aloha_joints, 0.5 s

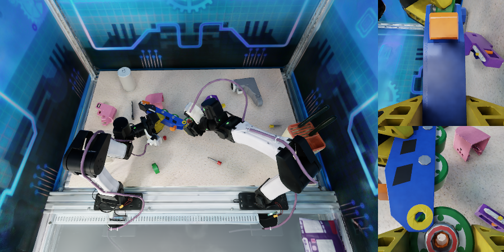R joints 40 87 56 -9 -14 -14, 304 2 157, 41 66 -62, 86 -51 4, 49. L joints -9 95 21 70 52 89, 321 121 151, 49 -87 -6, -9 2 -100, 33. Camera -164 -8 951, 49 1 -87, 0 -100 -2
[-0.160, 1.662, 0.361, 1.219, 0.902, 1.555, 0.35, 0.700, 1.520, 0.976, -0.151, -0.236, -0.239, 0.53]

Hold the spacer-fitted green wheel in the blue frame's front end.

[-0.183, 1.661, 0.368, 1.243, 1.012, 1.574, 0.20, 0.756, 1.454, 0.988, -0.312, -0.159, -0.131, 0.40]
